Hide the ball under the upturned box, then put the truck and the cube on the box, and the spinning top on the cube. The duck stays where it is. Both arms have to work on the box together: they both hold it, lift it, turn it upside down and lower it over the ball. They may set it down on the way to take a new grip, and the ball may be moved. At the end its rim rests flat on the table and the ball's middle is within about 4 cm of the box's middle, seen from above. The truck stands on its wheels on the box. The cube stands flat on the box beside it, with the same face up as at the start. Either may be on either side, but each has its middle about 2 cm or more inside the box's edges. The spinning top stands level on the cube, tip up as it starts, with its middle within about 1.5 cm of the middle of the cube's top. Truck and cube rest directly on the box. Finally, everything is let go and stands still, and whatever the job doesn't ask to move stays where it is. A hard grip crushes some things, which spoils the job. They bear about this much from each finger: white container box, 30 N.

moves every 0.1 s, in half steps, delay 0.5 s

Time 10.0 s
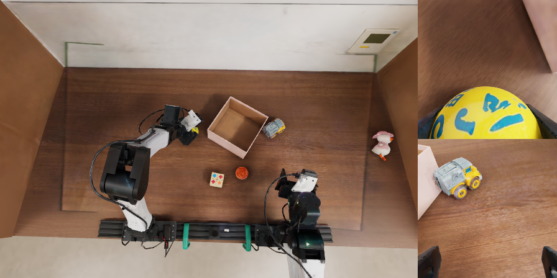C571 R577692282517548586597505477069 L482719334546583531560496420069

R494468528500526536500 L482446497494494494500
R490470533499526540500 L492460503483484489500
R484474537497528544500 L501464520477476486460
R481478539497530546500 L506462532477468484460
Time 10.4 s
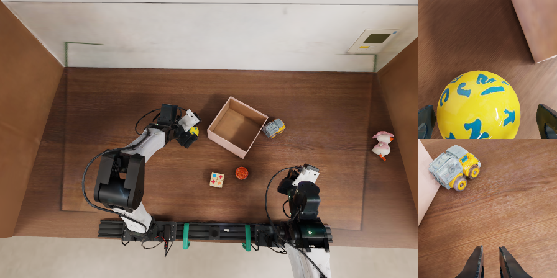C571 R576693283516559579593517469007 L479711331545584529560495421080

R479482542497530548500 L511470537473466484460
R477484544497530548500 L514488535467464484460
R477484548497530548500 L519502537463462484472
R477486548497530548500 L525506538463462482500
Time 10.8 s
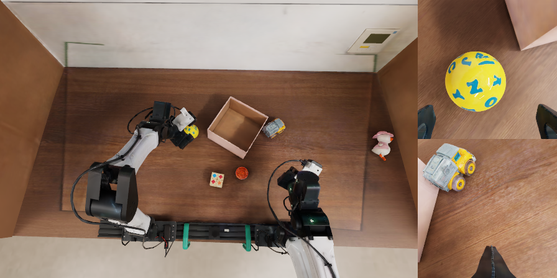C571 R575693286515567573585529456000 L476703327545586524564488424069

R475488550497530548500 L529506540463462482500
R475490550495530548500 L533506542463464482500
R477490552495532548500 L535510542463464482500
R478490554495532548500 L541512541463464484500
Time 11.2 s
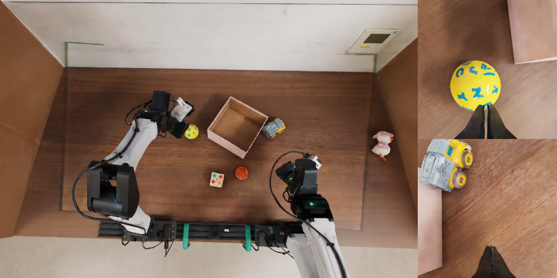C571 R572695290509576565570541442000 L477697330546587520574475438001

R477494552495532548500 L545518537463466484500
R477494552495532548500 L547520537463466482500
R477496552493532547500 L546524535461466483500
R478496554491532547500 L546526535461464483500
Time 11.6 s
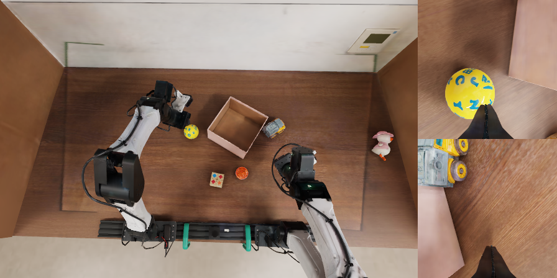C571 R568699295499583556551549429000 L478696335548587513583460461000

R478496554491532549500 L548528535461466485500
R478496554493532549500 L548530531459466485500
R477498552491532549500 L548534529461466483500
R477498550489530549500 L548536525461464483500
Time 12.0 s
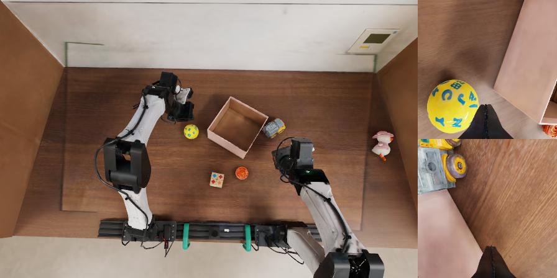C571 R564702300489585551529552419000 L483696340552585506585450484000

R477500548489530549500 L545538519459464483500
R477500548491530547500 L547538517457466485500
R477500546489530547500 L545542515457466485500
R479500544487530547500 L545544513459466485500
